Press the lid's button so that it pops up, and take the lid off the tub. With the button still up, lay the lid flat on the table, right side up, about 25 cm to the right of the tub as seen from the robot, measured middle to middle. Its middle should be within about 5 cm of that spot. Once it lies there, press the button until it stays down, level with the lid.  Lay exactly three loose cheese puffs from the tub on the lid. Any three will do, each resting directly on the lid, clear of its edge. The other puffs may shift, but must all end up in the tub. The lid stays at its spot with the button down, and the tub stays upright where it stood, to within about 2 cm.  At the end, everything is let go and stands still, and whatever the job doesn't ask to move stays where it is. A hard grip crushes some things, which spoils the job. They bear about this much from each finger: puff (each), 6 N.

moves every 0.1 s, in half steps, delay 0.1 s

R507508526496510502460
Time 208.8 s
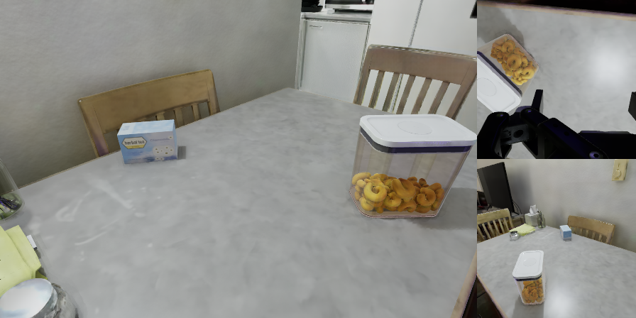C531 R554523300498595531433522429088e659426232

R514516552492520502460
R520524577490528504460
R523528593488534504460
R519528591488532506460
R515528592488534506460
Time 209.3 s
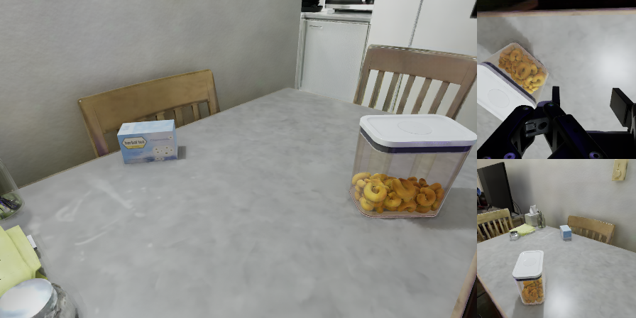C531 R558526309501597526424517437052e655424234

R513526594488534506460
R509522590488532504461
R509522592488534504471
R509524596488534504479
R507522592490534504489
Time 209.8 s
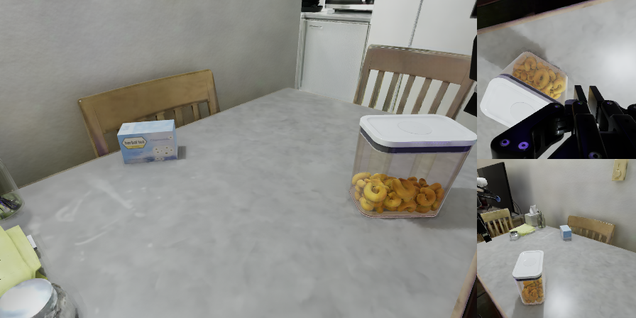C531 R563531324502598518412511453007e645420241

R509524596488534504500
R509526600488534504500
R509524596490532504500
R509528598488534504500
R509530594488534504500
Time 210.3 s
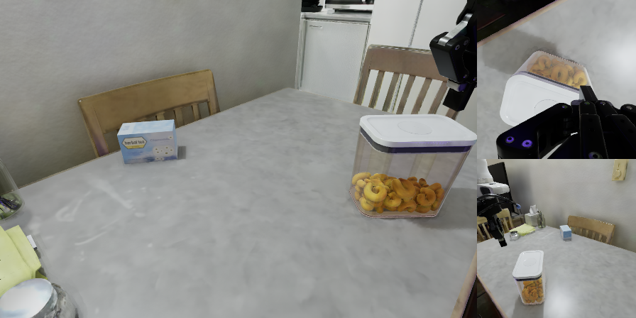C531 R567535339503599510404506471000e637418253

R507530590490532504500
R500524568492524504500
R496524556494522504500
R493524544494520504500
R495522540494518504500
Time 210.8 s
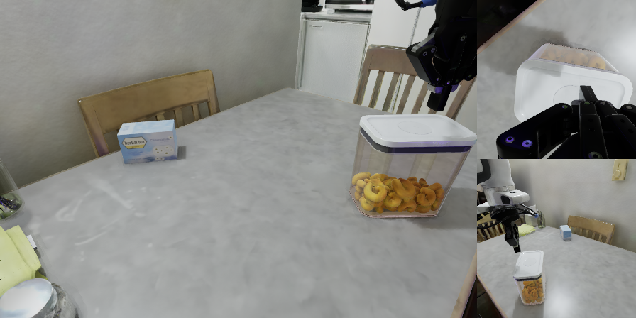C531 R570541351503600504401503486000e631417265

R495520538494516506500
R495516534496514506500
R495512530496514506500
R495510528498512504500
R495510526498512504500
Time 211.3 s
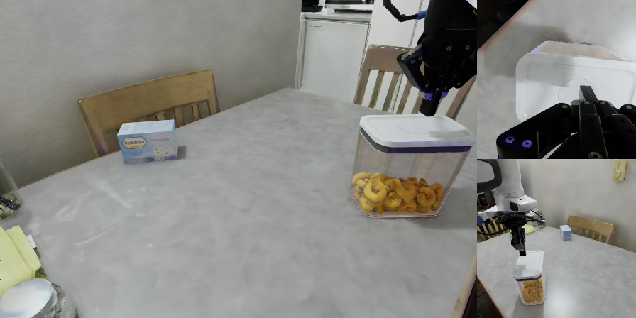C531 R571545356502600501400502494000e628418271

R495510526498512504500
R495508522498510504500
R495504518498508504500
R493500516498506504500
R492498512500504504500
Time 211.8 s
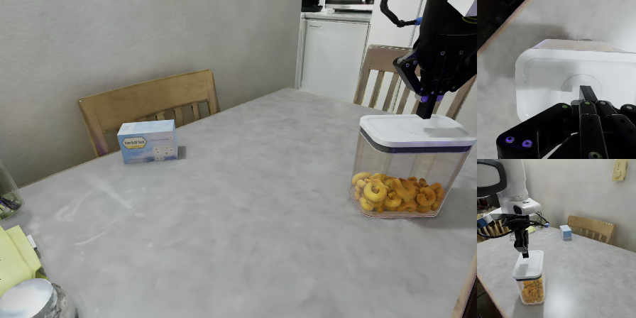C531 R572547358502600500400502498000e627419274

R492498512
R492496510
R494498508
R496498506
R498500504
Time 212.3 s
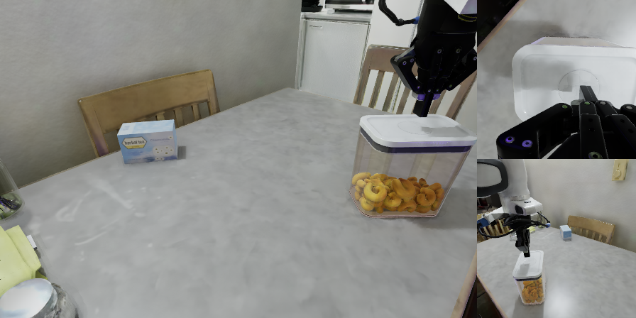C531 R571546359500600500400500499000e627419275

hold
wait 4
R502512502
R504526506
R504526506
R506530502
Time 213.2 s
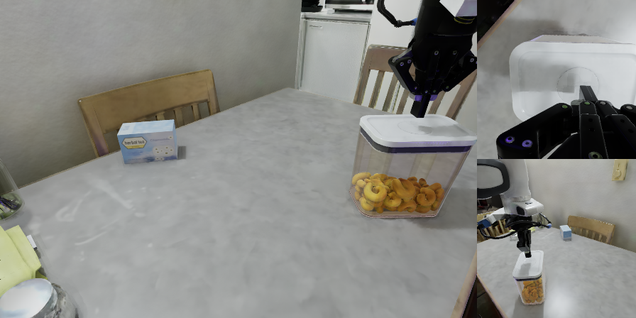C531 R571547360500600500400500500000e626419276

R506530500
R504522500
R506522498
R506520498
R508520496
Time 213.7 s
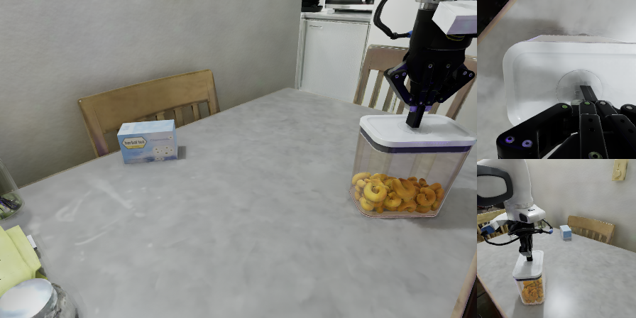C531 R570552361499600500400499500000e625420279

R510522494
R510522492
R512528492
R512530492
R512528492
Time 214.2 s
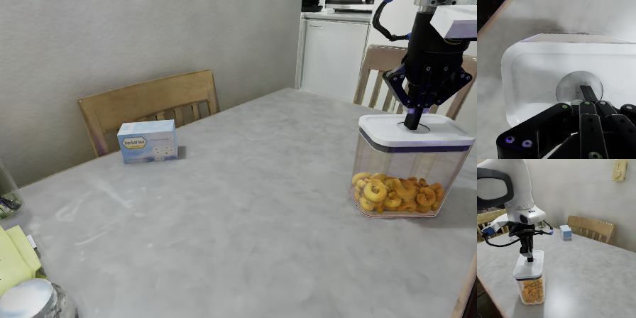C531 R570553361499600500400499500000e624420280

R512526492
R512520492
R512520492
R512520492
R512520492
R512520492
R512520492
R512498490500498496540
R514474488500498496540
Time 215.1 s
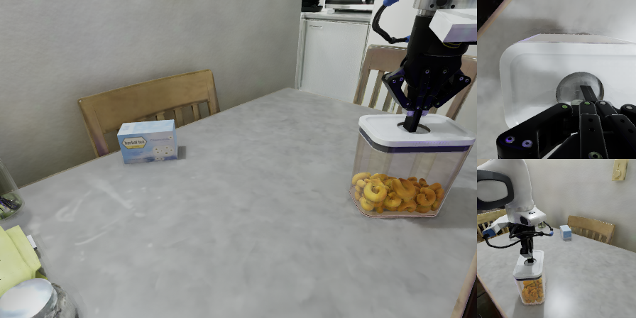C531 R570554361499600500400499500001e624420280

R514466490498500496540
R514460492498500496540
R514468492498500496540
R514480488498500496537
R514492488498500496528
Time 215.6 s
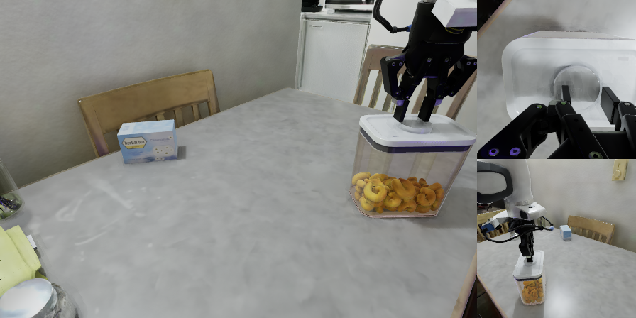C531 R570549362499600501400499500042e625420278

R514496488498500498520
R514502488498500498511
R514508488
R514510488
R512514488
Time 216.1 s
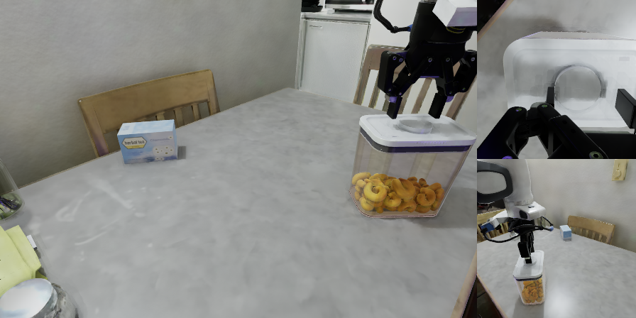C531 R570550362499600501400499500066e625420278

R510518490
R508520494
R508518494
R508514494
R508510494
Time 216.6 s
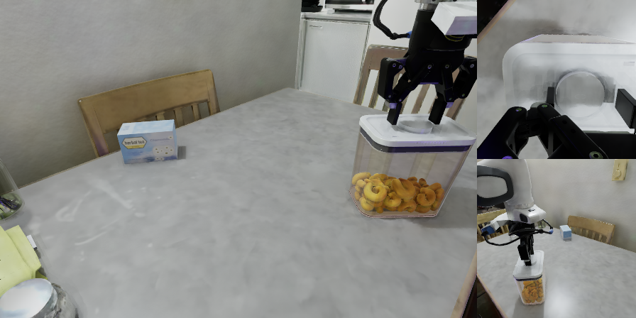C531 R570552361499600500400499500066e625420279

R508504494
R510502494
R510500494500498498460
R510500494500498498460
R508500494500498498460
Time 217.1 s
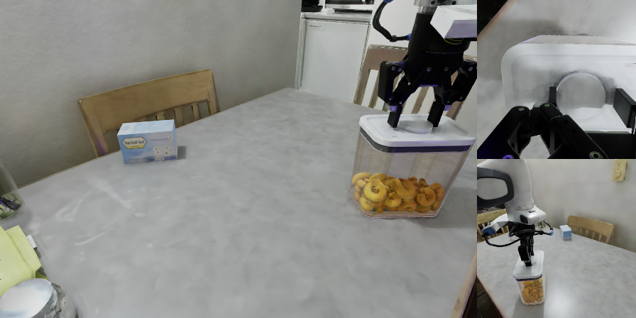C531 R570553361499600500400499500058e624420280

R508500494500498498460
R508500492500498498460
R508500492500498498460
R508500492500498498460
R508500492
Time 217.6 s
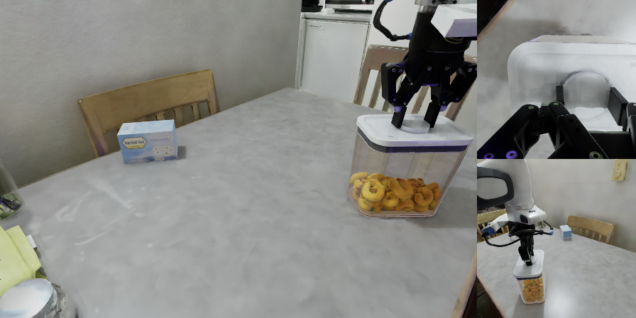C531 R571552361499600500400499500049e625420280

R508500492
R508500492
R508500492
R508500492
R506500494
R506500496
R504500498
hold
R504484498
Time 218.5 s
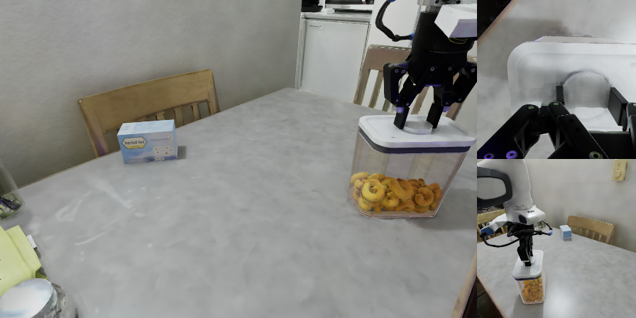C531 R571552360499600500400499500049e625420279

R504468496
R504450496
R502436498
R502412508
R505396518
R521414541
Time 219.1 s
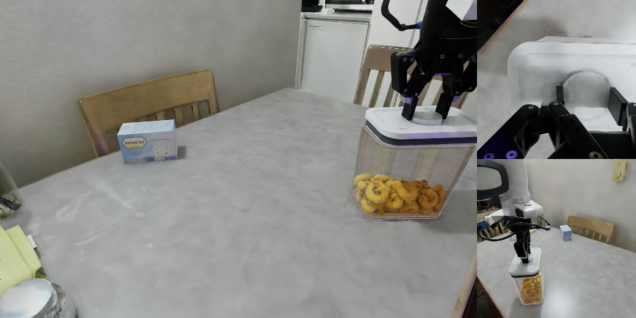C531 R573546359501600499400501499049e627419275

R540438565
R555466580
R544484569
R542492571
R540498577
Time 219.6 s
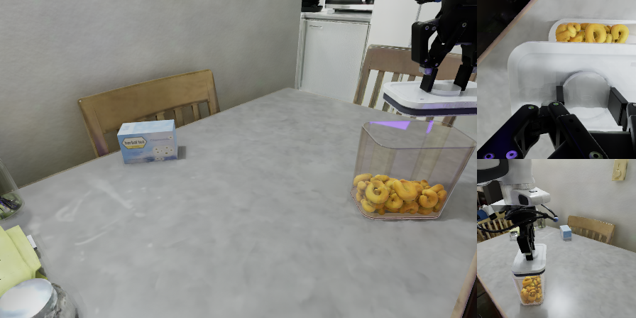C531 R582539366501600500400501499049e630418272

R547498587
R536498579
R541498583
R545500587
R551500594
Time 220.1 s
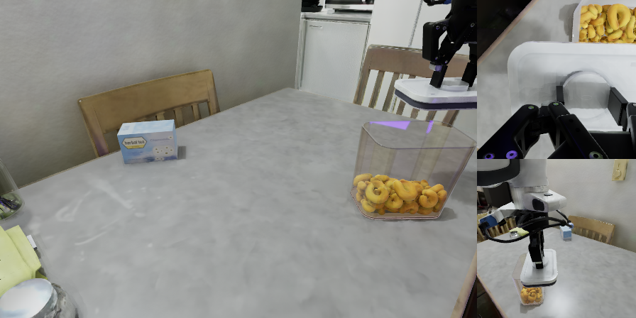C531 R591540375500600499400500500049e630419277

R541498583
R545500585
R547500587
R553500594
R543500583
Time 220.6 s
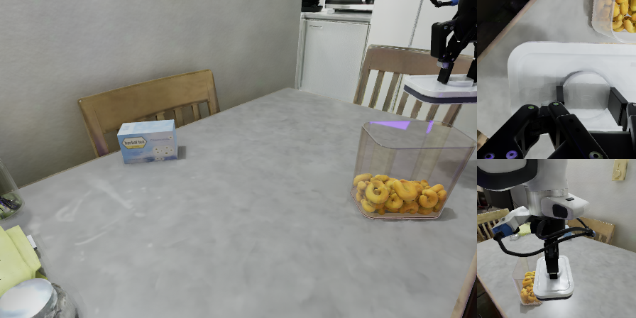C531 R601541386500600500400500499049e630421284

R543512583
R543524583
R547532589
R536526577
R526544573
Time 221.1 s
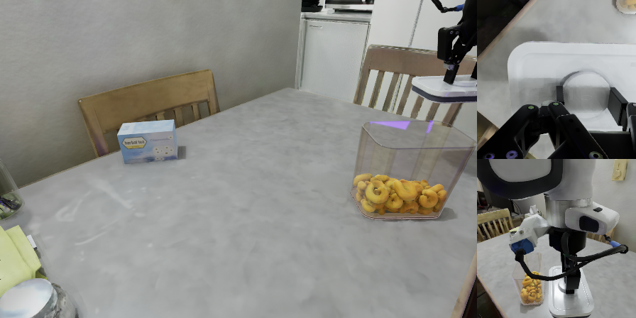C531 R611545395501600499400501499049e630424292

R518560565
R514576566
R508562558
R504570552
R498574548504502504490
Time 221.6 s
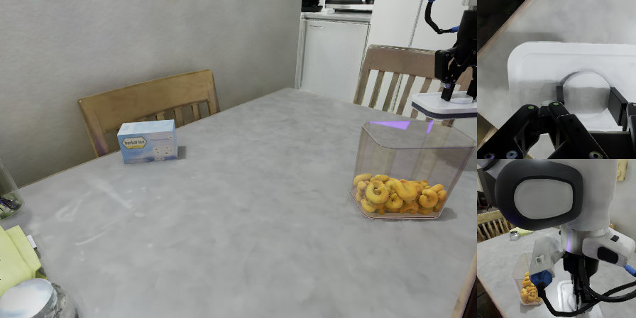C531 R616556400502600498400502499049e629428302

R493584544504502506490
R493568540504502506490
R493572540504504506490
R493576542504504506490
R491558540504504506490
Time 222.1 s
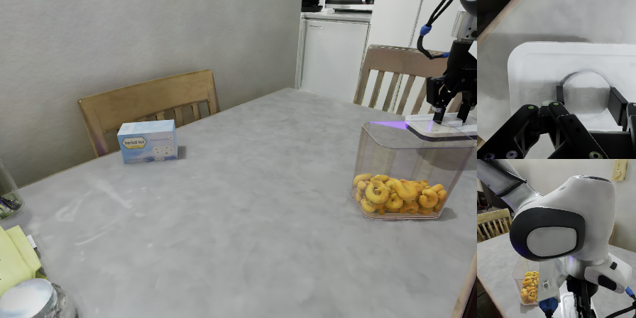C531 R617570402502600498400502498049e627434310

R491556540504504506490
R491554538504504506490
R489544538504504506490
R489538536504502506490
R489532534504502506490
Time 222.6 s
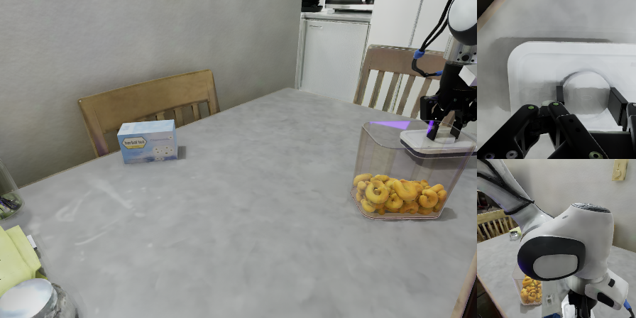C531 R617581402502600498400502498049e626438315

R489528534504504506490
R489518530504504506490
R489510526504504506490
R489506526504504506514
R489506526504504506513
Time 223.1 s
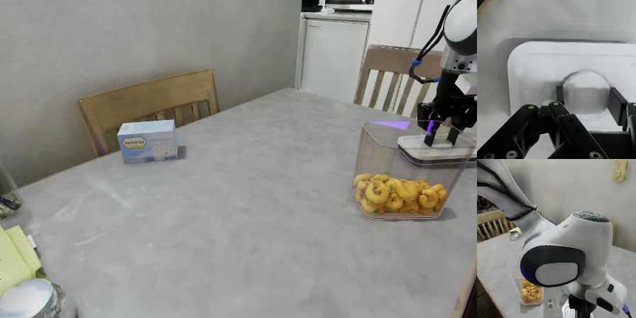C531 R617584402502600498400502498049e626440317

R489506526504504506513
R489506526504504506507
R493506522504502504500
R497508516
R498506510
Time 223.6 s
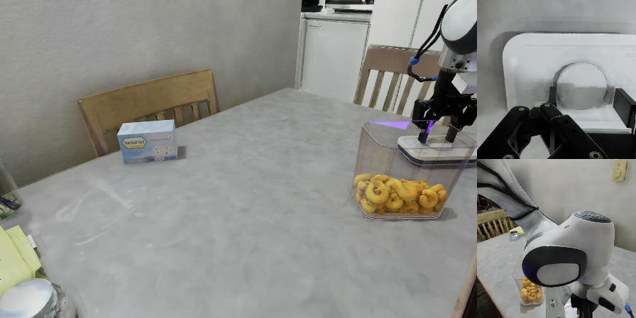C531 R616584405500600500400500499062e626441318

R500504504
hold
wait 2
R498480494
R498462490
R498452490
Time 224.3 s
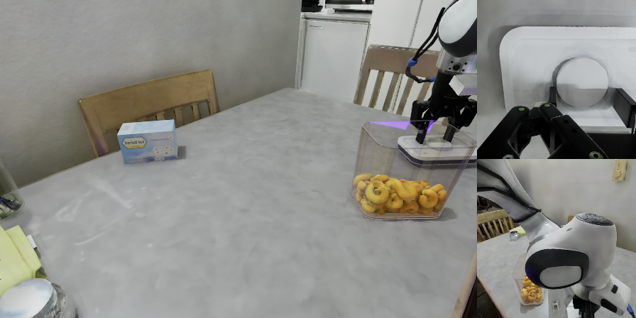C531 R615585406500600500400500499062e626442319

R498442488
R499452482496500500460
R501466478496500498460
R503478476496500498460
R503486476496500498460
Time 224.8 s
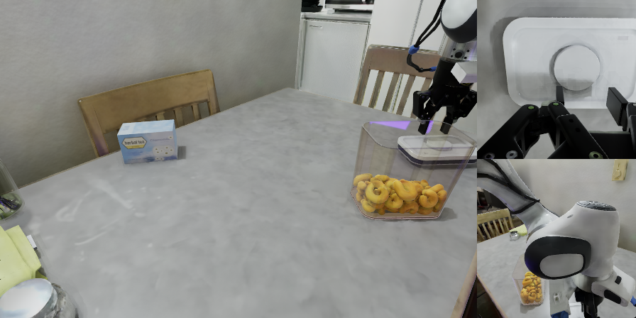C531 R615579408499600502400499499045e626440317

R503490474494500498460
R503490474494500498469
R503488478496500498478
R503488484498500498487
R502492490
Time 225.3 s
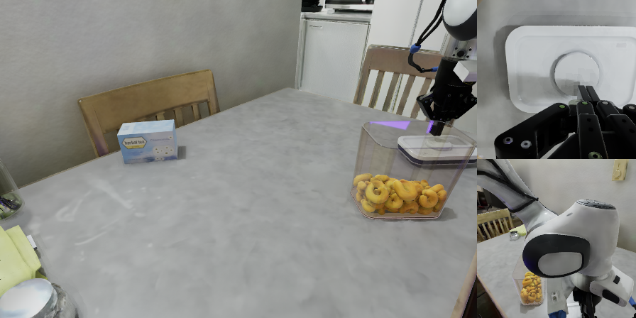C531 R615578406499600500400499499002e626439316

R502496496
hold
R502504502
R502504504
R504504504
